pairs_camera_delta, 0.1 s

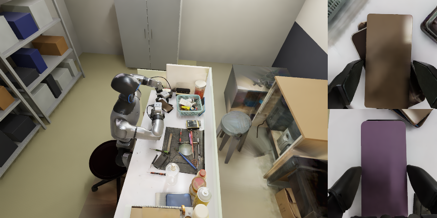R -42 59 1255, 3 17 99, 100 5 -4, 64. L 0 -38 1375, 30 88 37, -78 45 -43, 71. Camera 1002, 0 -69 -73

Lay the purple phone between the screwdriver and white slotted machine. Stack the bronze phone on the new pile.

R: position x=+0 y=+0 z=+0 grip=-10 | L: position x=+0 y=+1 z=+1 rotation rx=+0.0 ry=+0.4 rz=+0.3 grip=-18
